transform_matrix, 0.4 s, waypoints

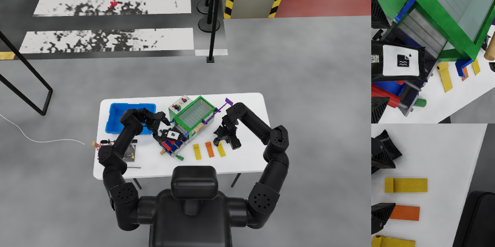R 453 -201 98, 0 -1 -100, -32 95 -1, 61. L 512 140 102, -11 -56 -82, -98 19 0, 107. Camera -93 15 1377, 47 1 -88, 1 -100 -1
right matrix: -0.946 -0.325 0.002 0.453 -0.325 0.946 -0.005 -0.201 0.000 -0.006 -1.000 0.098; gripper: 0.061
left matrix: -0.157 -0.982 -0.105 0.512 -0.803 0.189 -0.565 0.140 0.574 -0.004 -0.819 0.102; gripper: 0.107

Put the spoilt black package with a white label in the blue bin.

right matrix: -0.946 -0.324 0.002 0.453 -0.324 0.946 -0.003 -0.201 -0.001 -0.004 -1.000 0.098
left matrix: -0.164 -0.980 -0.109 0.509 -0.804 0.197 -0.561 0.130 0.571 -0.005 -0.821 0.087; gripper: 0.108
